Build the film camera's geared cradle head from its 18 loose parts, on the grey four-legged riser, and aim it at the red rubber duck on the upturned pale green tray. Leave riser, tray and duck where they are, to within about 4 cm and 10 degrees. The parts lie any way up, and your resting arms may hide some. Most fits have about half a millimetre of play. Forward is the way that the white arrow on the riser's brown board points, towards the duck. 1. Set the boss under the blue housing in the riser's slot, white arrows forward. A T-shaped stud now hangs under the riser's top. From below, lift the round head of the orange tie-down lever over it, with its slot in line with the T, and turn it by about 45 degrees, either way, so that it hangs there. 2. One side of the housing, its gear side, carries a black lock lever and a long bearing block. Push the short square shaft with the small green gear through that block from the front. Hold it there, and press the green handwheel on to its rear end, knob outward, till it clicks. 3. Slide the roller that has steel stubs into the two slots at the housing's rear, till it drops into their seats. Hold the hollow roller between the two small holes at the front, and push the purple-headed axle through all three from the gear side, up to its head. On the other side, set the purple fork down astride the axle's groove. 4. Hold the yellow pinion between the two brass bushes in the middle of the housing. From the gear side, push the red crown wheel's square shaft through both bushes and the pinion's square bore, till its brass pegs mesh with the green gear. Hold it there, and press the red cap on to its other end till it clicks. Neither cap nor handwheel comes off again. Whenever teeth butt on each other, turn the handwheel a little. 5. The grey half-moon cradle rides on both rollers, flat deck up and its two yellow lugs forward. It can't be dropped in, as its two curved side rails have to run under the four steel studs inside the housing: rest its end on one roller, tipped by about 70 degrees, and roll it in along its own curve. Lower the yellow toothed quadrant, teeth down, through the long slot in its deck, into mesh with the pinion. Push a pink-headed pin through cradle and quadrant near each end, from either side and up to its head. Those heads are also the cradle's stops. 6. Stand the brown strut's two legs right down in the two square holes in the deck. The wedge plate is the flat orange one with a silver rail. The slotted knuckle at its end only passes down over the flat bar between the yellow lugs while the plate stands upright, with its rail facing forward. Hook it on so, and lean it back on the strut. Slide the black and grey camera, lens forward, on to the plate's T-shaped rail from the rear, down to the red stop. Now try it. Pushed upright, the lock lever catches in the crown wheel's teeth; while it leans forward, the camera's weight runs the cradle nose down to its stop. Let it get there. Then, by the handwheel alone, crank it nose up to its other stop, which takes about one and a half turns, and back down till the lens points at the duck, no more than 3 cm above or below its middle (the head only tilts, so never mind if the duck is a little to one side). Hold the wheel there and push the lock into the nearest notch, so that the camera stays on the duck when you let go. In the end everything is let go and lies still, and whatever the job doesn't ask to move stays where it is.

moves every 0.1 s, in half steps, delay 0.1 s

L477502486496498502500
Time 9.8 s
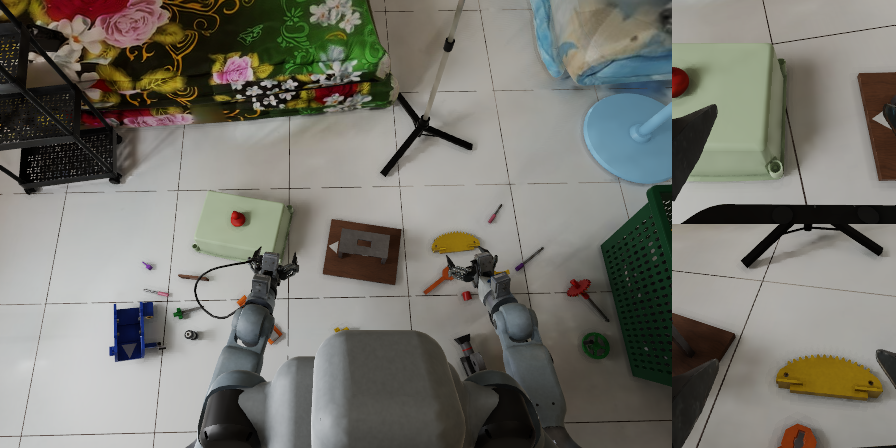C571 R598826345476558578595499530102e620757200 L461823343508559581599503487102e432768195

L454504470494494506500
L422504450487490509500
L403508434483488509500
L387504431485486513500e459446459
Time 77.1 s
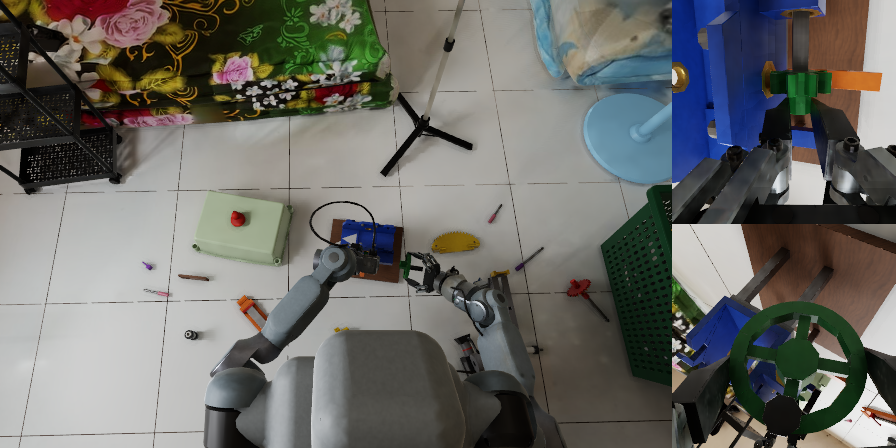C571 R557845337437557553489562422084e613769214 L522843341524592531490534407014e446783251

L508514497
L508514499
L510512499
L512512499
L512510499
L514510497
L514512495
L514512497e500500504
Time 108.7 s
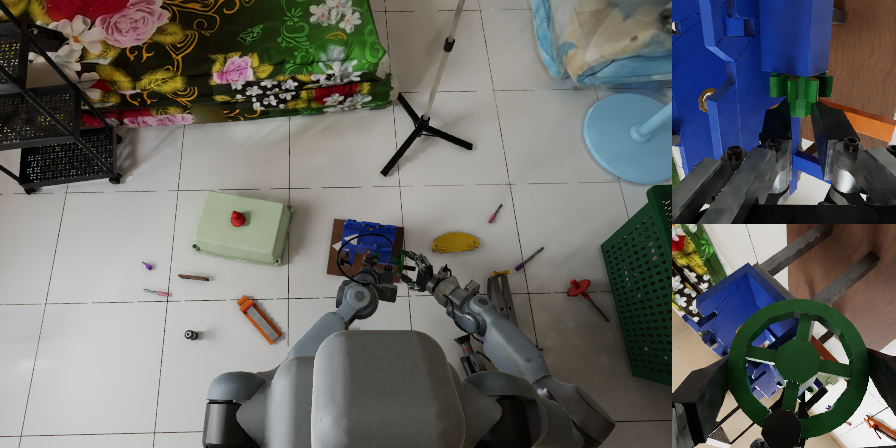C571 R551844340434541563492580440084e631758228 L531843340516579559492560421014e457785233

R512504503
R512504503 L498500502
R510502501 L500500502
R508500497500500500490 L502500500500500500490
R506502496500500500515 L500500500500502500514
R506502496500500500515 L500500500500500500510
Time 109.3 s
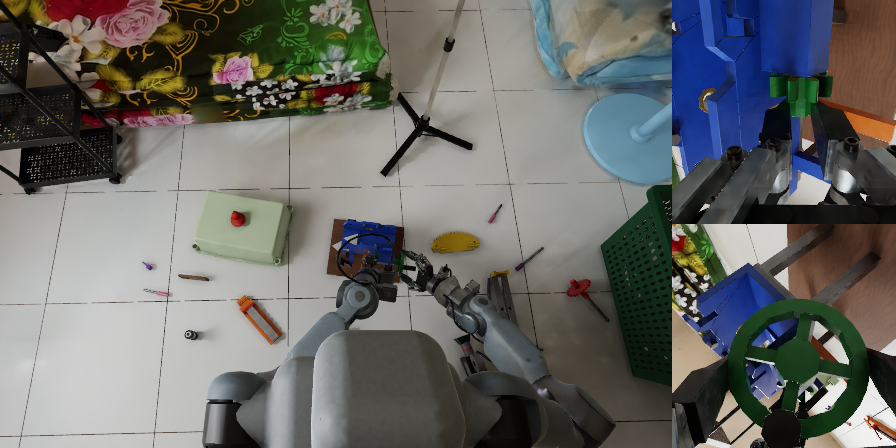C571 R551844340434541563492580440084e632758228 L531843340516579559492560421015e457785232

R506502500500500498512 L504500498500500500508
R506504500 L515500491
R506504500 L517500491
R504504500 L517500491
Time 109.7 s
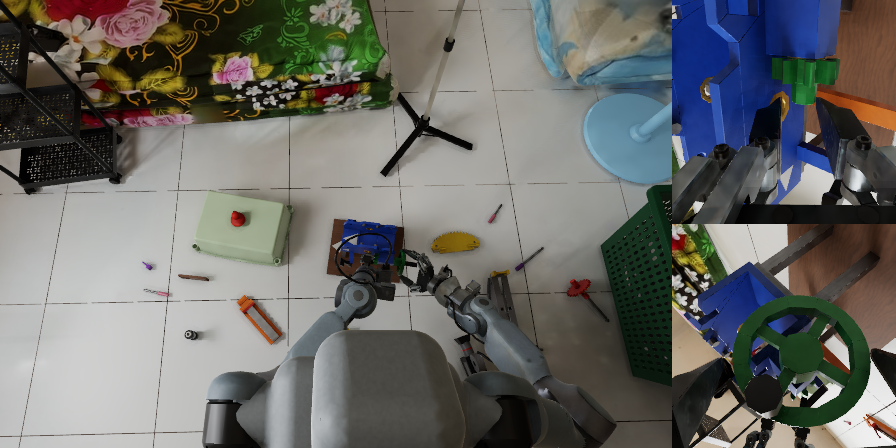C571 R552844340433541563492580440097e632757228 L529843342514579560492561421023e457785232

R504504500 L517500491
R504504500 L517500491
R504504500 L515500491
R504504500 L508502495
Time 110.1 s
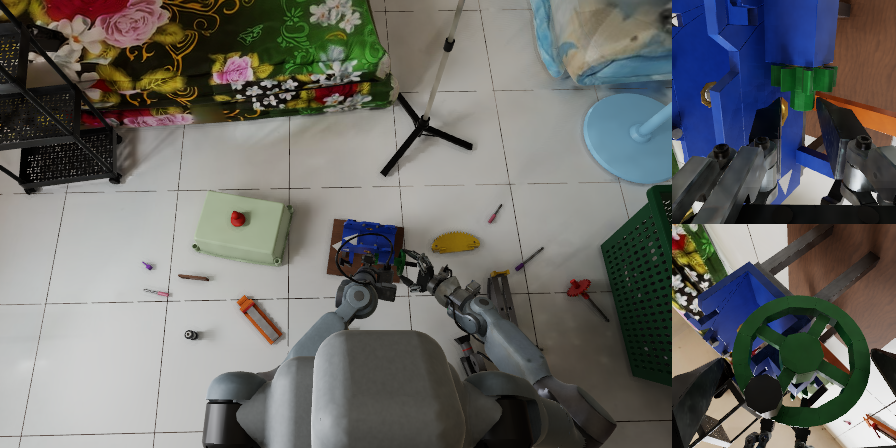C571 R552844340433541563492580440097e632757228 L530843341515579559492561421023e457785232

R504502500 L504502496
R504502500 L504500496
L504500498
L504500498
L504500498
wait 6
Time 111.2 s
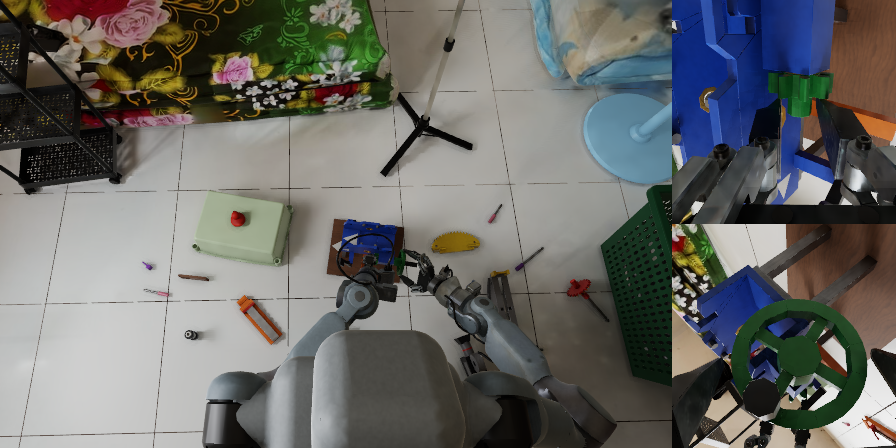C571 R552844340434541563493580440097e632757228 L531843341516579559492560421023e457785232

R502498498 L498498496500502498500
R504496494 L498494496
R511492489 L492488493500504496500
R513488483 L493484487499506492500
R522484476 L489478483499506490500
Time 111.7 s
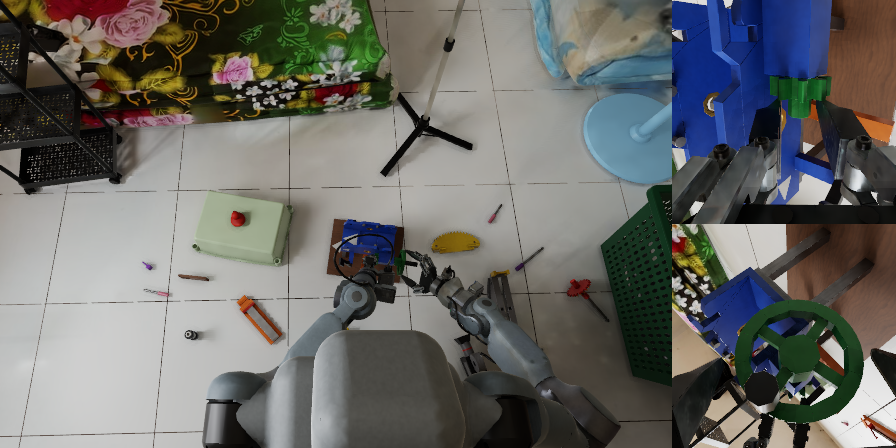C571 R554843339434541563493580440097e634755227 L531842339520579558491560421023e455785231

R524480470 L489472483499508488500
R539470459496502498471 L487470483499508488500
R550458452496504496471 L485470483501508488500
R573470439491510481479 L489474483501506490500e454490492
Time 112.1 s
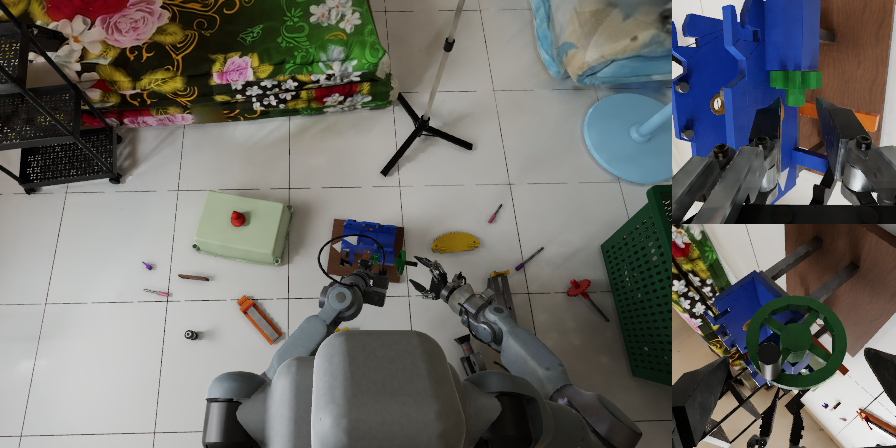C571 R562838332435543563493579439082e640745224 L530837335531578555492560420023e448784228

R586488426484516471494 L489480487501504492500e458490499
R587496418482516469500 L494486496
R585502418484516469500e533396491 L496494500
R587510418482518469500e523410494 L496500500
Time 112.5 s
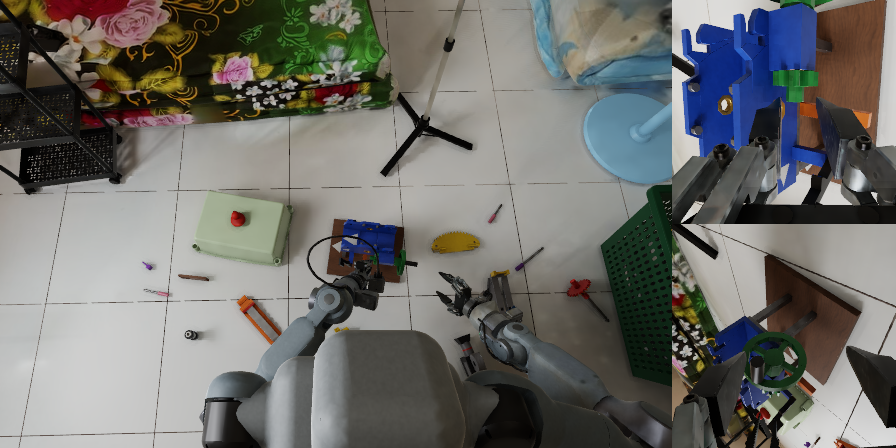C571 R583836320455561565502574432069e651723222 L529833333536576554492560421023e442782227

R589514419482520469500 L494500500
R588514421482518469500 L494500500
R587518418482518469500 L496500500
R588522421482516469500e495478459 L496502500
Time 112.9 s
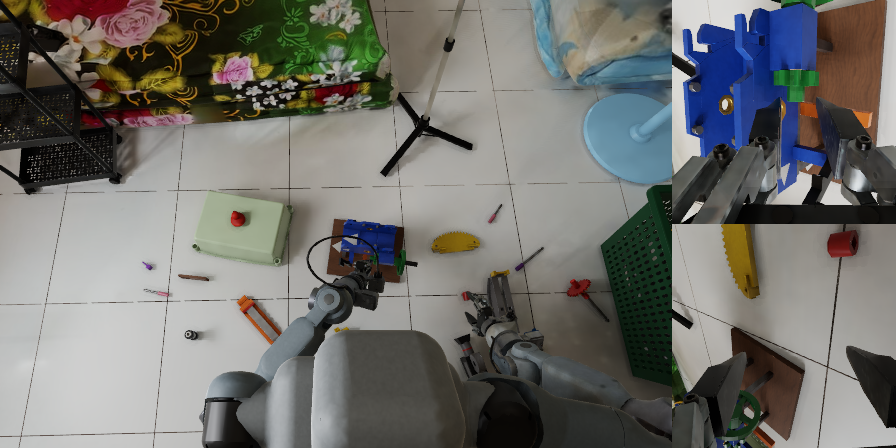C571 R604839305482576562508564424069e654707224 L529833333536576554492561421023e442782227

R588524421482518469500e485504415 L496502500e489498507
R602522426485524467500 L496502500e489498507
R594524431484520469500 L496500502
R592530429484520469500e481528440 L496500502
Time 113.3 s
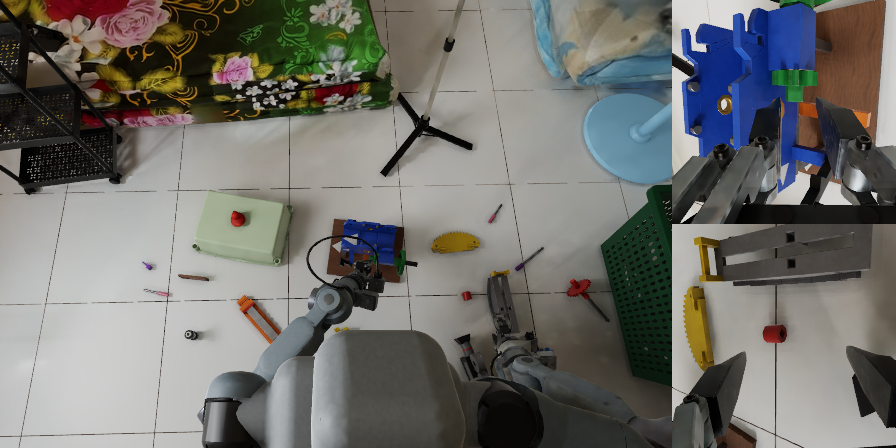C571 R624844290510584553511552415069e653705217 L529833333536576554492560421023e441782228

R596534427484520469500e474542428 L496500502
R595536433484522471500 L496500502
R595538439486520469500 L496500502
R578546450488516473500e469566459
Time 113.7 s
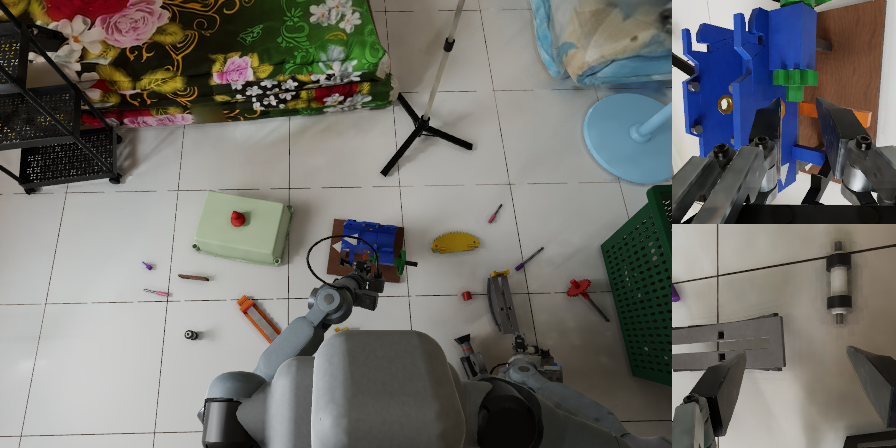C571 R644851276537584539509539408069e649712208 L529833333536576554492560421023e441782228

R564556455490512479500e460576451
R544550481495510490500
R528542500
R511522509e479528480
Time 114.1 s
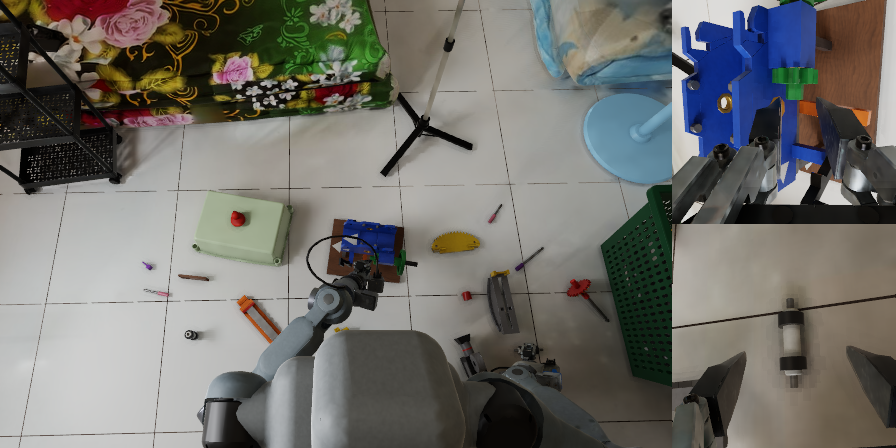C571 R656860269550581531507532405069e644724202 L529833333536576554492560421023e441782228

R504508500e484514479
hold
hold
R498502496
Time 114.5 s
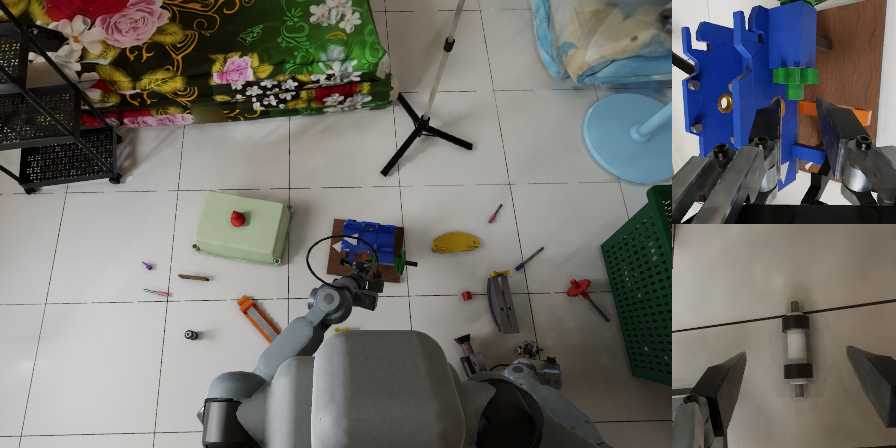C571 R657862271550581531507532406069e642727200 L529833333536576554492560421023e441782228

R498502496
R498502496
R496502496
R496502496
R498500498
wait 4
R500510504498500500465
R500520506496500500465
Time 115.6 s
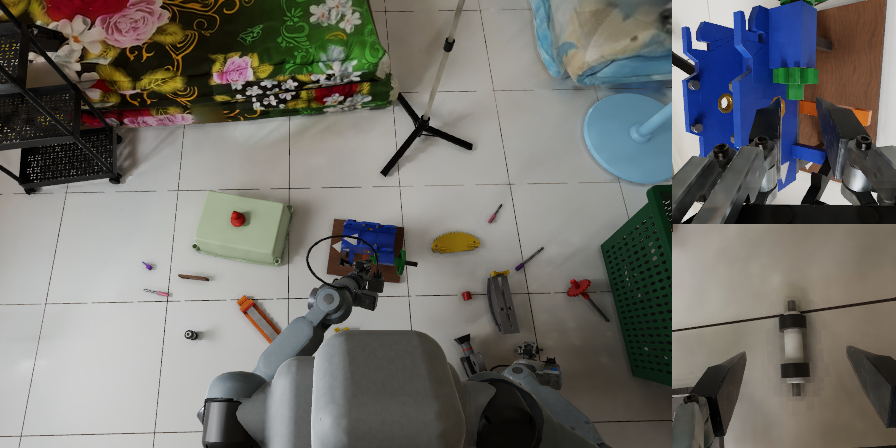C571 R657863270550581530507531405064e641728200 L529833333536576554492560421023e441782228

R501536514492500499475e476546496
R501542516490500501492e470558496
R503538516492504501500
R507518515
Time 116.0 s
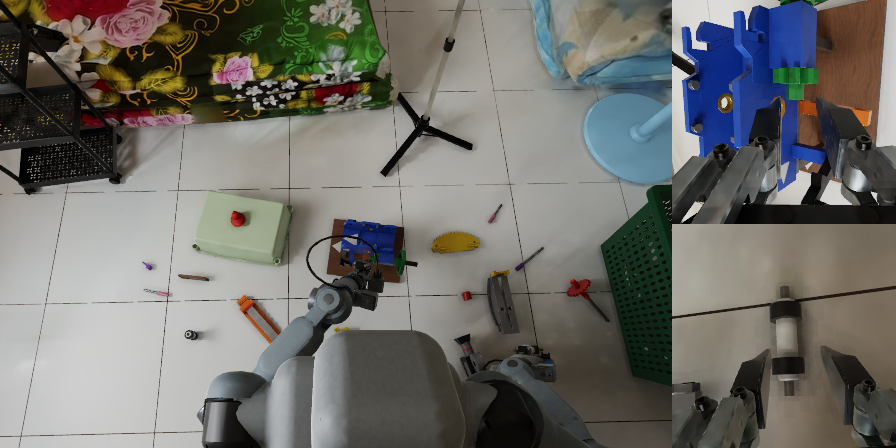C571 R657870272550583524506525403035e637736200 L529833333536576554492560421023e441782228

R505516510e477528490
R508518507e471532482
R512518505
R511512507
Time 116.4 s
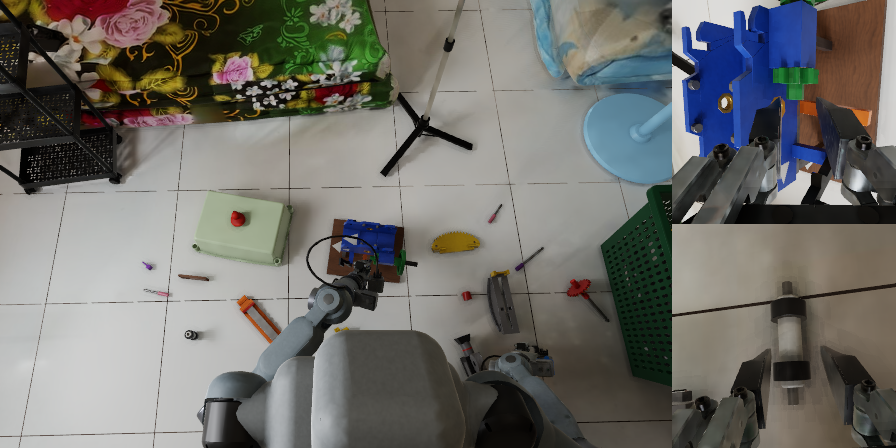C571 R658873273549584524506524403035e634741199 L529833333536576554492560421023e441782228

R508510507
R506512506e479522490
R506512506e475524488
R508510503
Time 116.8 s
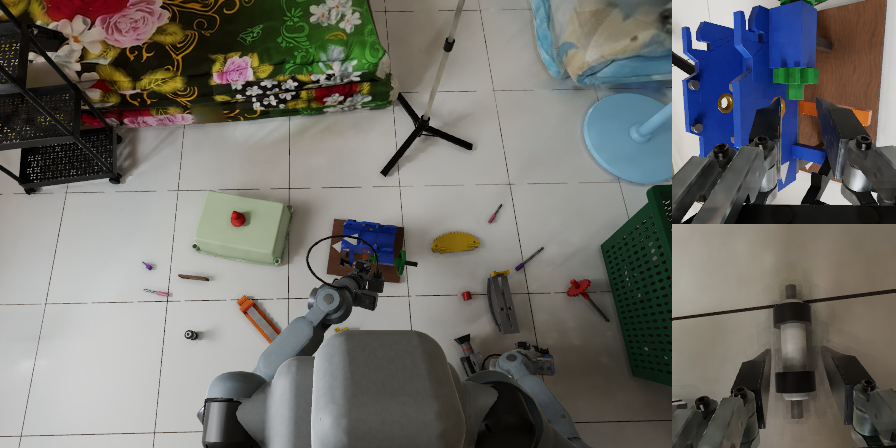C571 R659875274550583524507524403035e632744199 L529833333536576554492560421023e441782228

R510508505
R506504506500500498471
R502502504500500500471e492508497
R498502502500500500481e492506495
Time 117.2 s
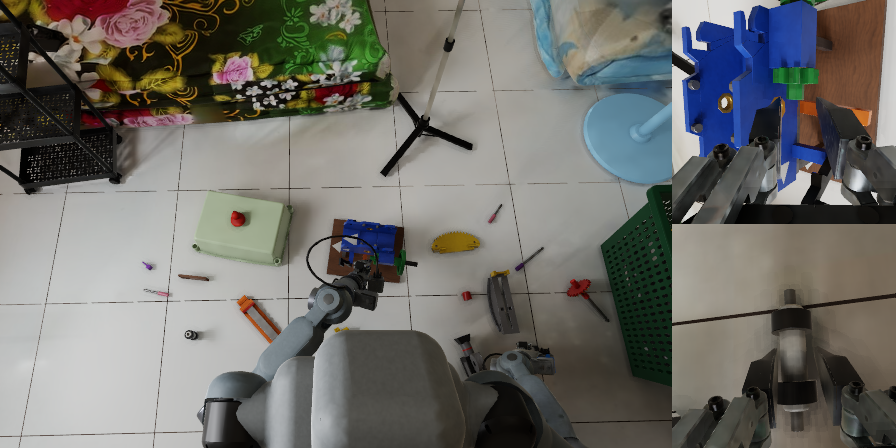C571 R660877274550583524506524403021e630746198 L529833333536576554492560421023e441782228

R498502500500500500490
R498502498500500500490
R498502498500500500490
R498502498
R498502500
R500502500
hold
Re479514484
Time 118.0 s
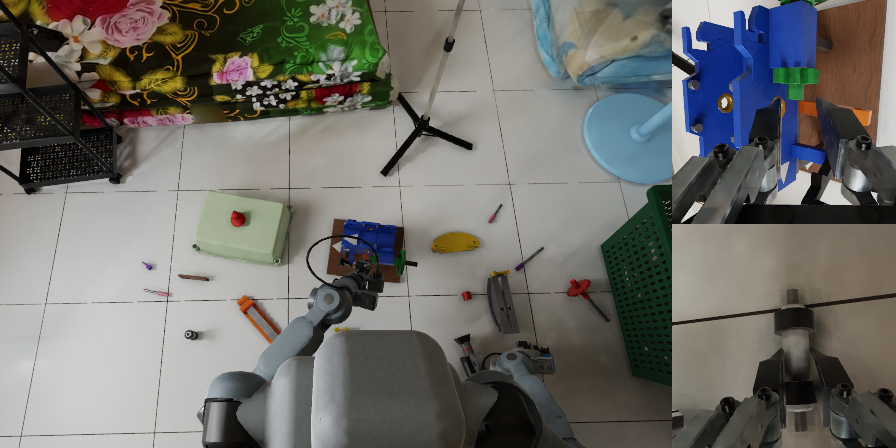C571 R660877275550583524506524403017e628747197 L529833333536576554492560421023e441782228

Re456526471
R500502494e445532466
R500502494e442532469
R500502494e440532473
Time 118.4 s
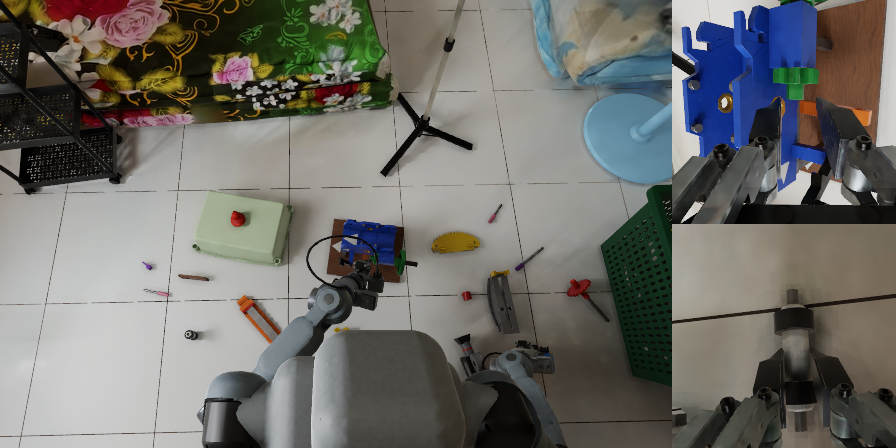C571 R660877275550583525508524403017e620751193 L529833333536576554492560421023e441782228

R500502496e437532479
Re437534483
Re435534489
Re434534493
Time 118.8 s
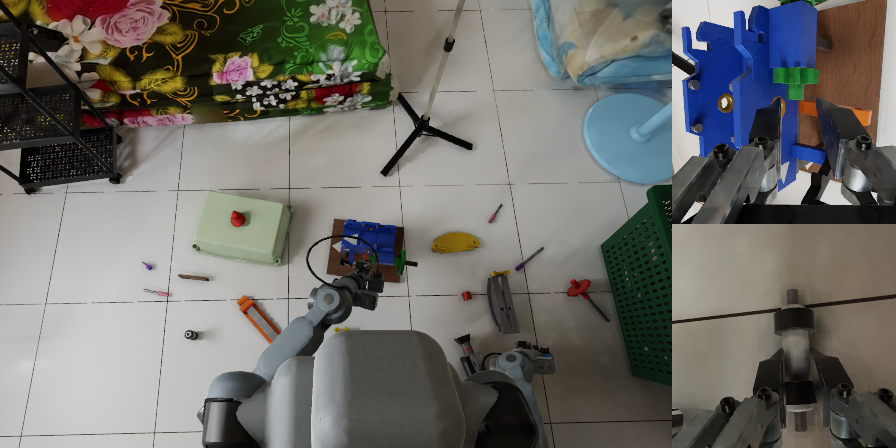C571 R660877275550583524508524403017e607758188 L529833333536576554492560421023e441782228

hold
hold
hold
hold
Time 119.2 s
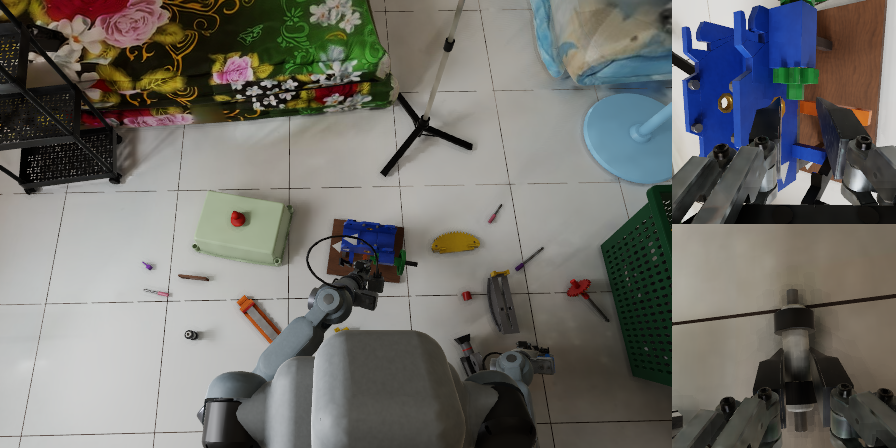C571 R660877275550583524507524403017e601761187 L529833333536576554492560421023e441782228

hold
hold
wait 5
R498484498 L476500500500500500540
R498468498 L450500498500500500540
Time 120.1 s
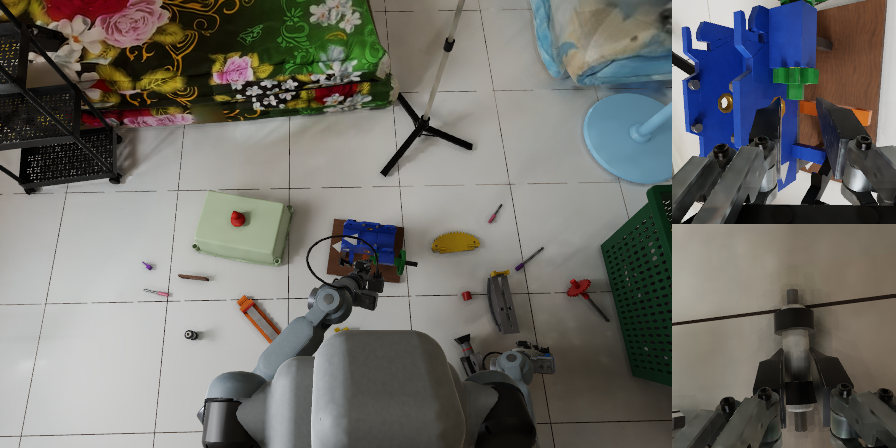C571 R660876274550583524506524403017e601760187 L528833333536576554492561421029e440781227

R493424510502496502490 L416502497498500500540
R488392521502494502490 L396502498498500500532
R471382544504486504490 L379500503502498502521
R445392560505478510490 L380500499500500502510
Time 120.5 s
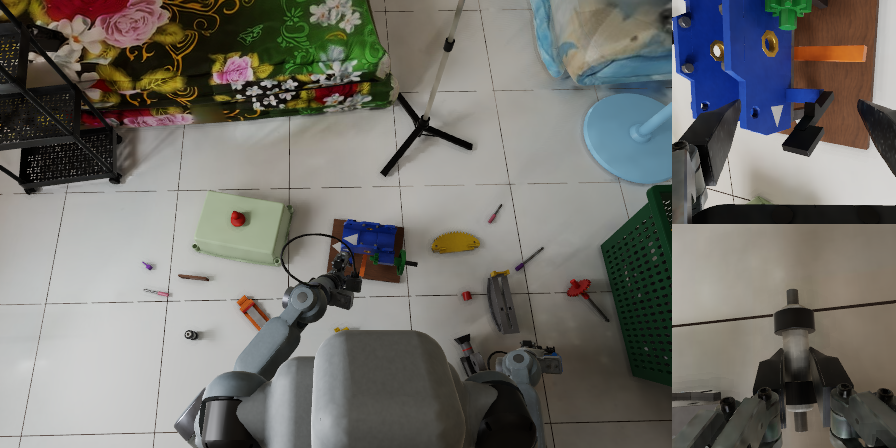C571 R657863275547585523508523403017e604755182 L511833333537576554492560421079e428777223

R428406569505472512490 L380500497
R422416572505468512490 L378500500
R414430576503466512490 L378502498
R412438577503464508490 L378502497
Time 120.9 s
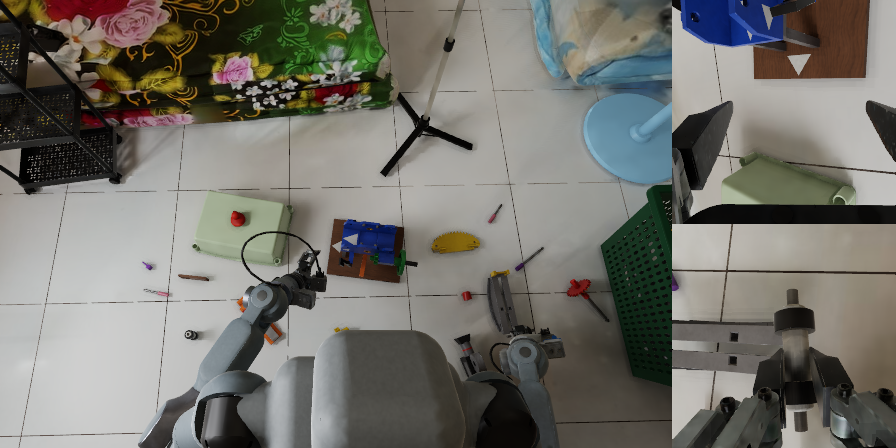C571 R642846287532589532524525406017e610748180 L487833333537576554492560421085e414767217

R405446583503462508490 L374504496
R401450583504462506490 L374506496e439436481
R401454585504462504490 L386508497e447440488
R397460584502460502490 L398508496
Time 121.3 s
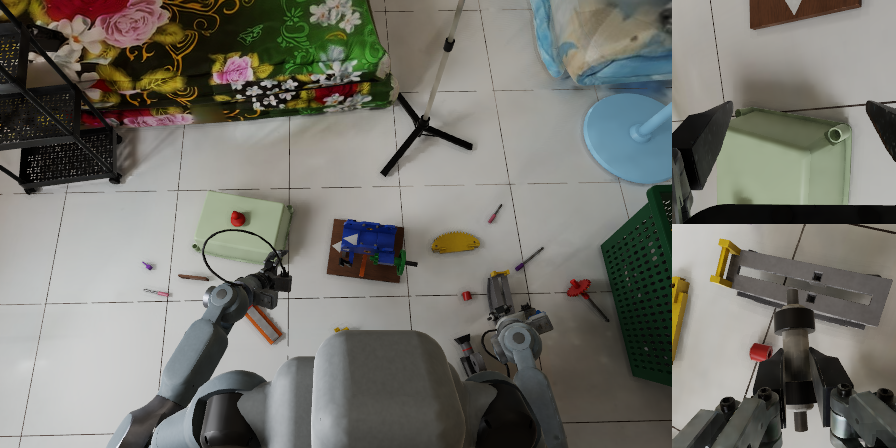C571 R623837301518591539546527415017e618748186 L463832333537576554492560421085e402756213

R399462586504458498490 L426508494
R397466586504458498490 L442508495
R395470582504460494490 L472506496
R395470586505460492490 L488504497
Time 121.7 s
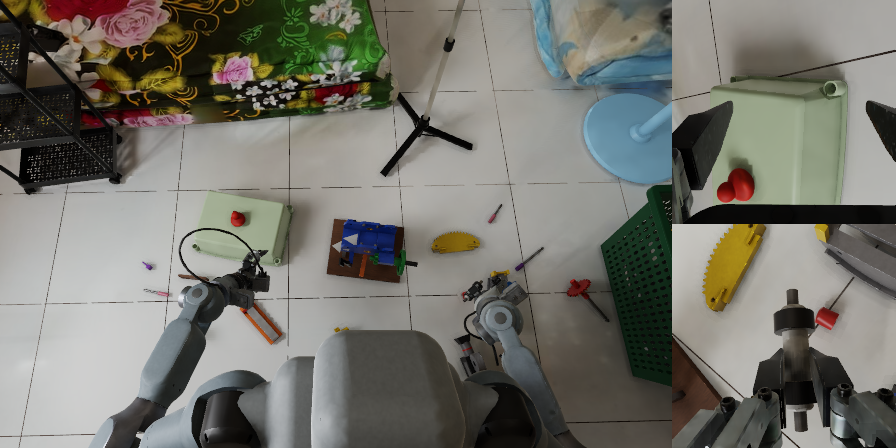C571 R603832316507591542568526432017e624753201 L450833333536576554491560421085e397749212

R393476584505460490490 L500502496
R399478586507460487490
R395484582505462486490e501534620
R393484582505462484490e496528628
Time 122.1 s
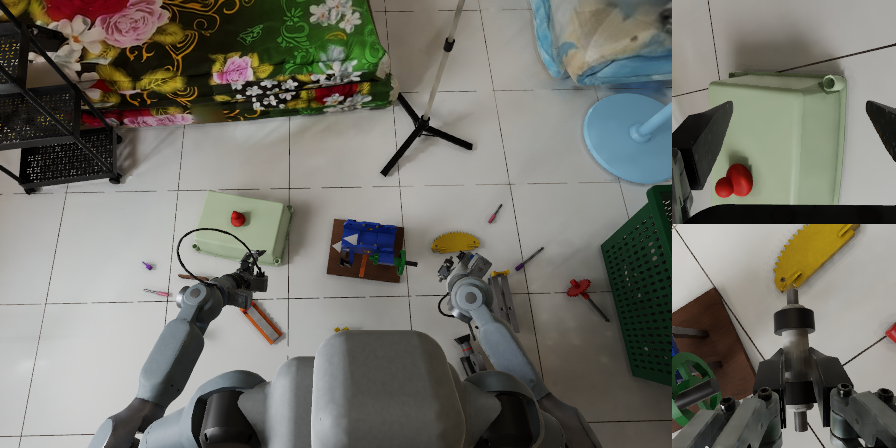C571 R580829334502589545588520457017e624763224 L449833333536576554492560420085e397749212

R399488582508462481490
R397494580508464481490
R404506571506468480490e467518612
R413512565507472483490e473504610
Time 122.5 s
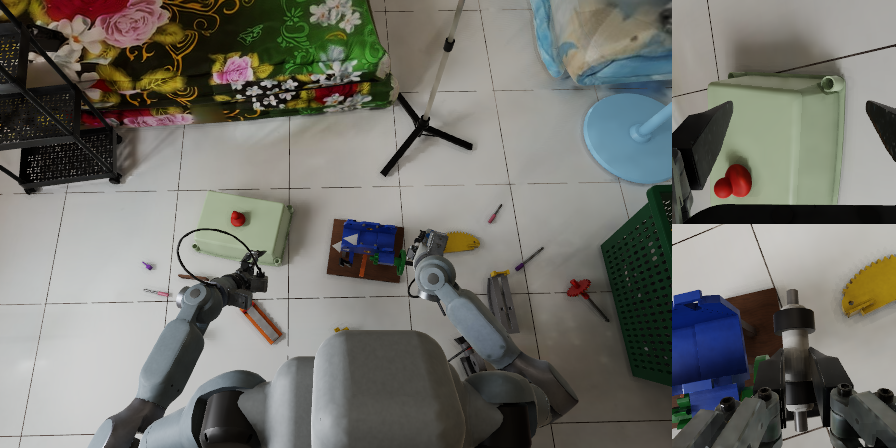C571 R560828349502587548598507482017e618769245 L449833332536576554492560420085e397749212

R445524542505484488490
R465534517502494496490
R486528505e508488529
R490516501e518480531
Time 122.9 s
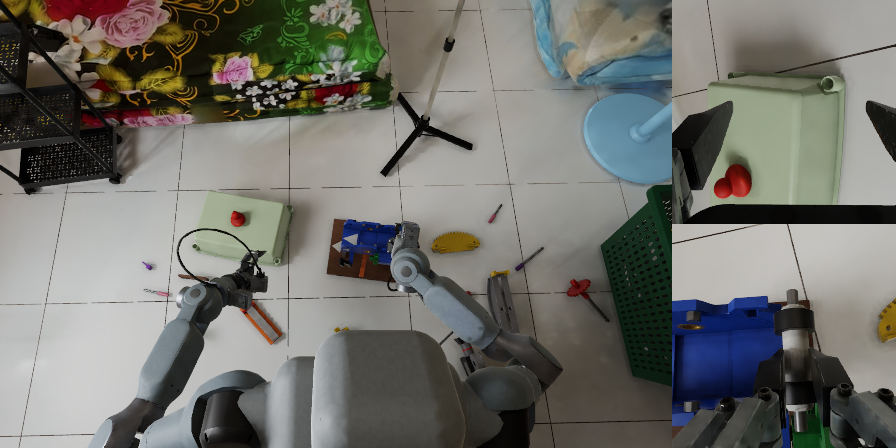C571 R552835354503586550599503489017e615770256 L449833332536576554492560420085e397749212

R500502506
hold
R500496502
R500496502
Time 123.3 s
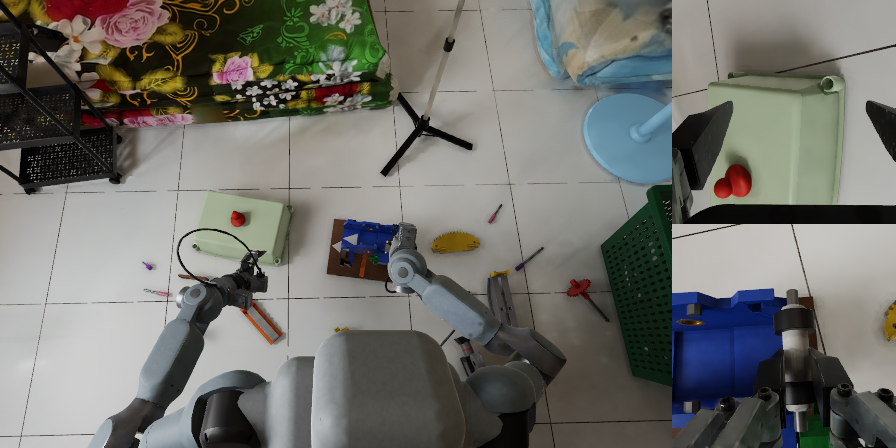C571 R552835354504586551599502489017e617768259 L449833332536576554492560420085e397749212

R500496502
R500496502
R500496502
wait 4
R498500502
R496502504502498502490
R494502504e511488515
R498504500e513486519
R496502502
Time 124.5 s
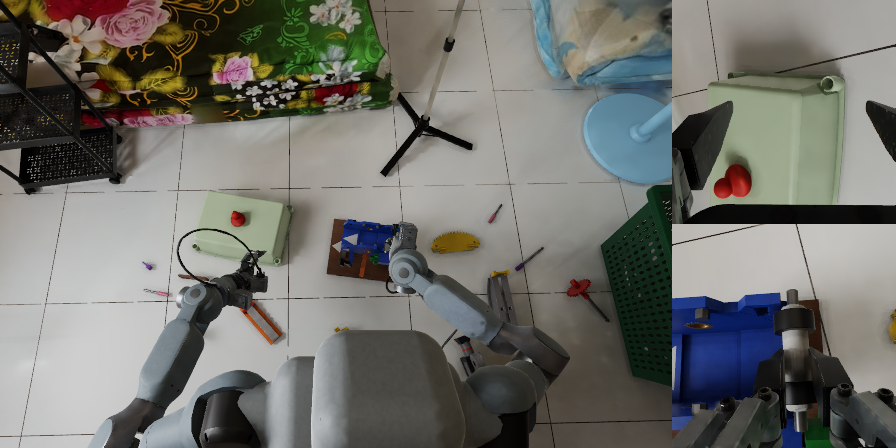C571 R550835355502585552599504490017e618767261 L449833332536576554492560420085e397749212

R496504500
R494504500
R490502499e499494518
R488502501e500492520
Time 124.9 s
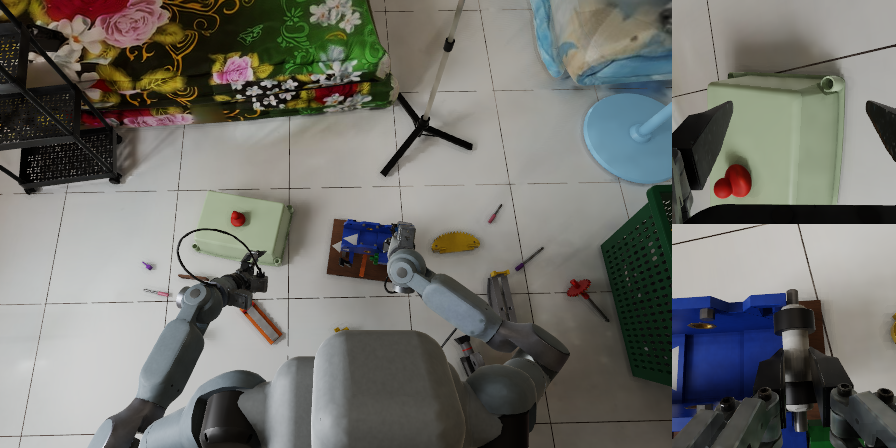C571 R549835355502586552599504490017e618766262 L449833332536576554492560420085e397749212

R490502501
R488500501
R486500501
R484498501
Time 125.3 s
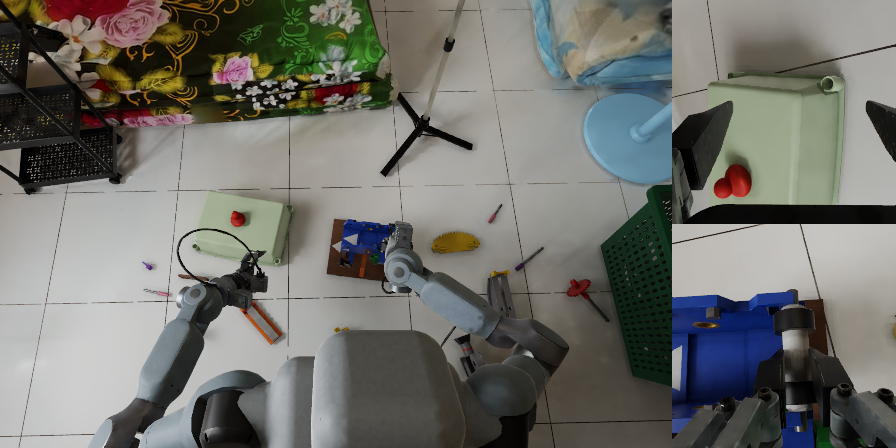C571 R548835355503586552599503490017e618765265 L449833332536576554492560420085e397749212

R484498503e495496516
R482498503e497496518
R482498503
R486498503
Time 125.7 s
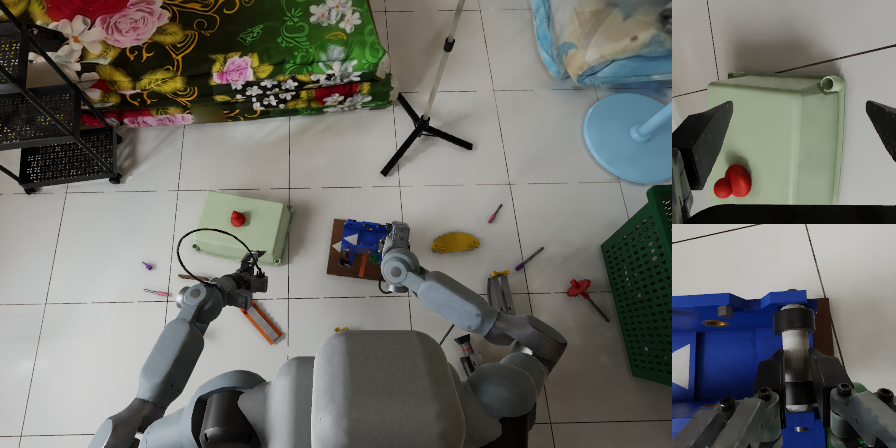C571 R546836355503586551599503490017e617765267 L449833332536576554492560420085e397749212

R486498503
R490498503
R492498501
R494498502
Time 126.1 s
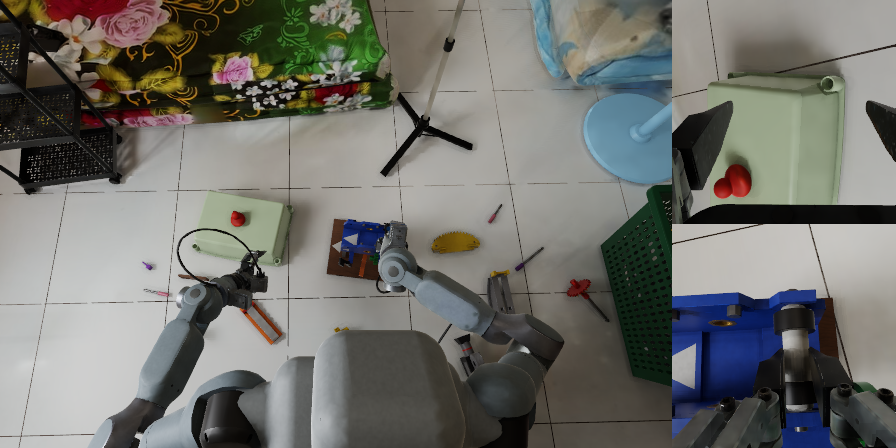C571 R545836356503586551599503490017e616766268 L449833332536576554492560420085e397749212

R494498502
R494498502
R494498502
R494498502
R494498502
R494498502
R494498500
R496498500
R496498500
R496498500
R494498500
R494498500498498502490
R494500500
R496504500
R496506500
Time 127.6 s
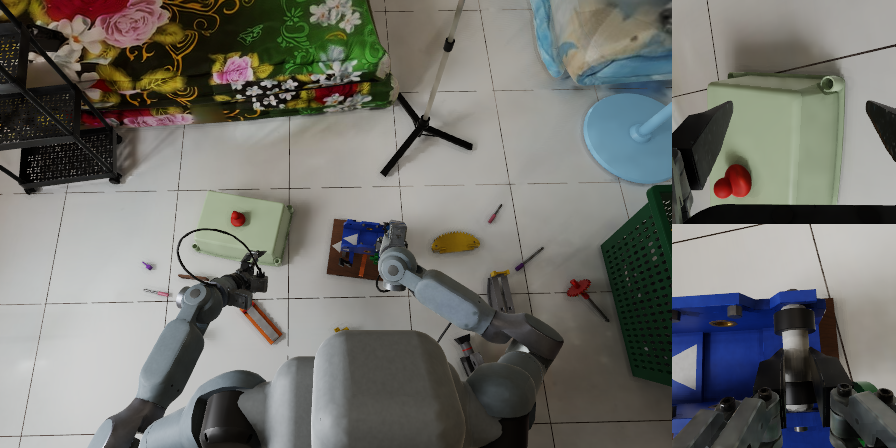C571 R545835356503586551599503490017e616765268 L449833332536576554492560420085e397749212

R496510498e505492508
R498512498e507492509
R498512498
R498508498
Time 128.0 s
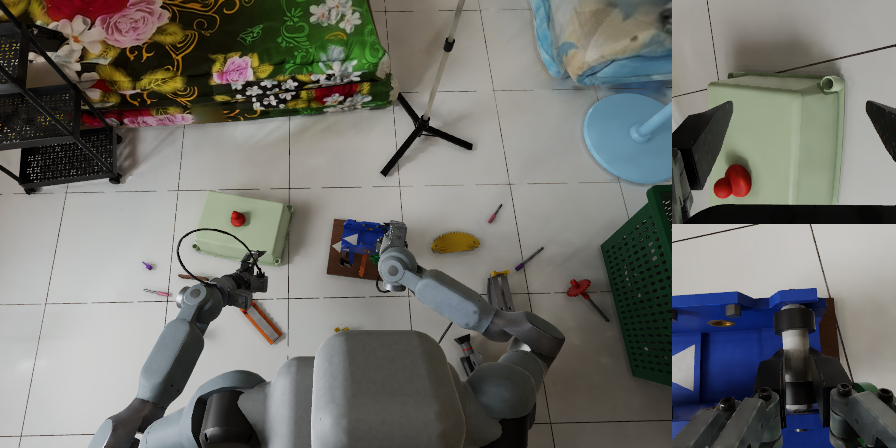C571 R545837356503586551599503490017e617765269 L449833332536576554492560420085e397749212

R498504498
R498504498
R498504498
R498504498
R498504498
R498504498
R498504498
R498504498
R498504498
R498504498
R498504498
R498504498
R498500498
R498498500
R498498500500500500514
R498498498500500500513
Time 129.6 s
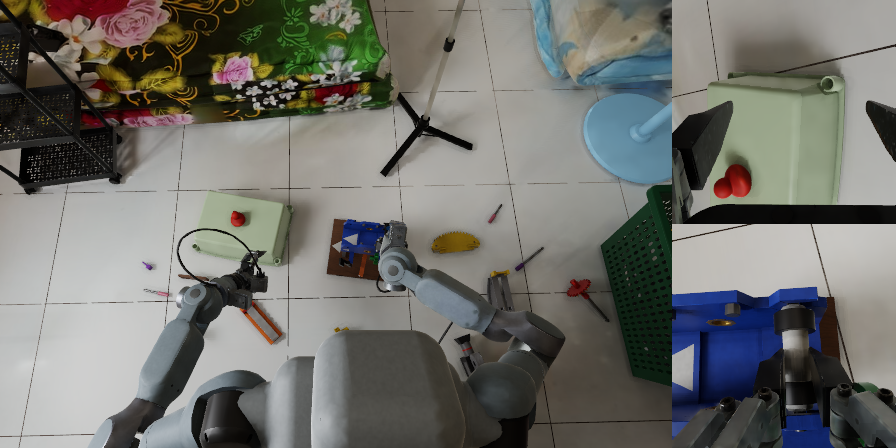C571 R545837356502586551599503490017e617764269 L449833332536576554492560420085e397749212

R498500498500500500511
R506504498
R508504499
R508504499
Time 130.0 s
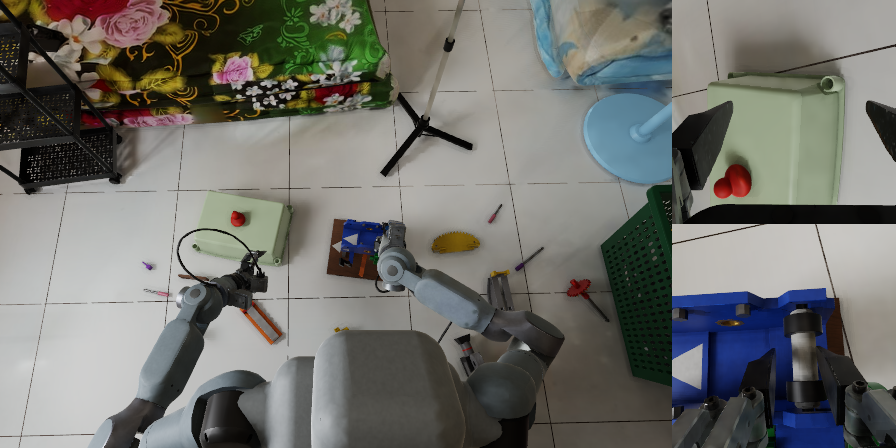C571 R543836356501586551599504491029e616765269 L449833332536576554492560420085e397749212

R508504497
R508506497
R508506497
R508506497
R508506497
R508506497
R508506497
R508504497
R508504499
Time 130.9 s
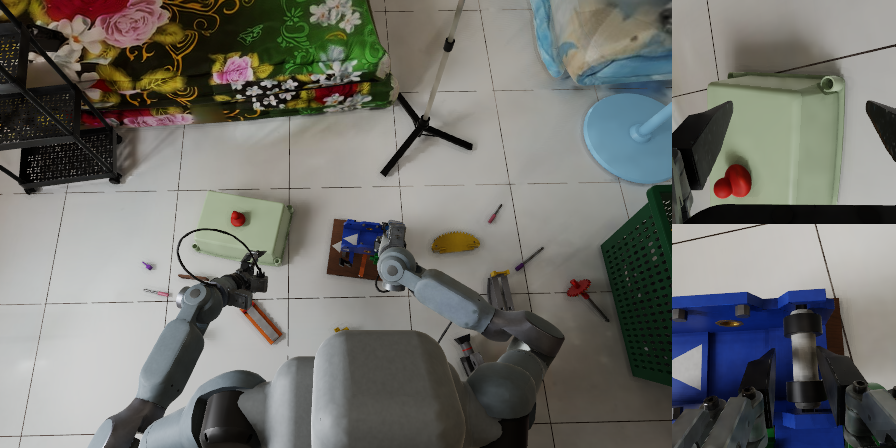C571 R544836356502586551599504491029e616765269 L449833332536576554492560420085e397749212

R504502498
R504502498
R504502498
hold
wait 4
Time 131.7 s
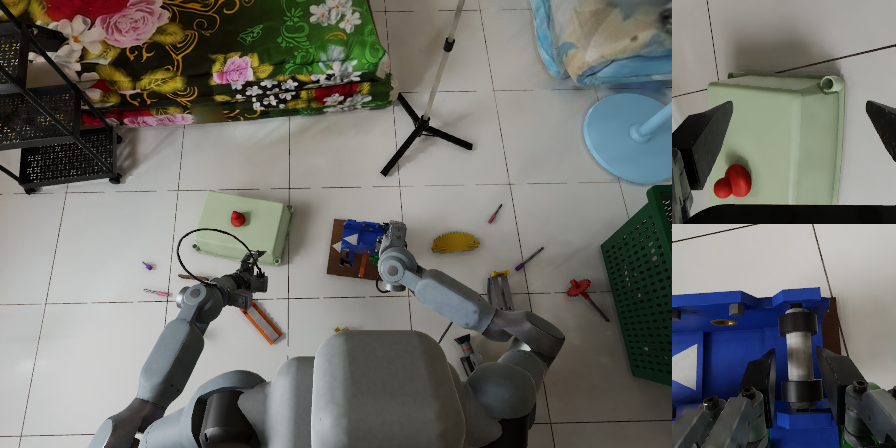C571 R544837356502586551599503490029e617764269 L449833332536576554492560420085e397749211

hold
R500496498 L483508483501490492479
R498494496 L465516463499482484479
R499484492 L437534431496470474485
R497478488 L420538416497460468500
